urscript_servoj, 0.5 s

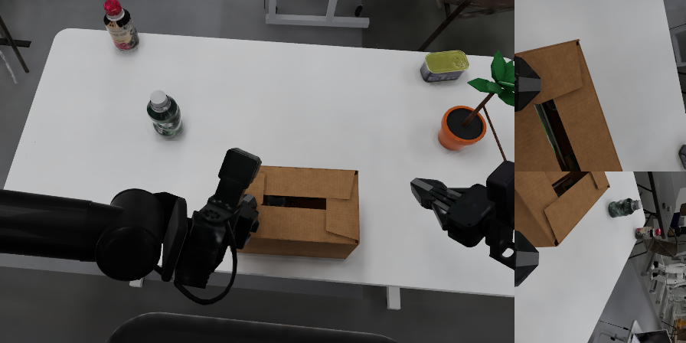R joints -12 -75 43 -110 -54 4 15, 438 -233 211, 56 66 -50, 77 -64 1, 0. L joints -63 46 -103 -122 99 7 63, 384 59 161, 59 -19 -78, -30 -96 1, 0. Camera 140 4 896, 39 6 -92, 15 -99 0
servoj([-0.2121, -1.3171, 0.7509, -1.9237, -0.9502, 0.0751, 0.2564]) # right
rq_move(255) # right
servoj([-1.1008, 0.7957, -1.7931, -2.1370, 1.7306, 0.1193, 1.0925]) # left
rq_move(255) # left

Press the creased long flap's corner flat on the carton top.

rq_move(254) # right
servoj([-1.1671, 0.9136, -1.7840, -2.2299, 1.7307, 0.1826, 1.0274]) # left
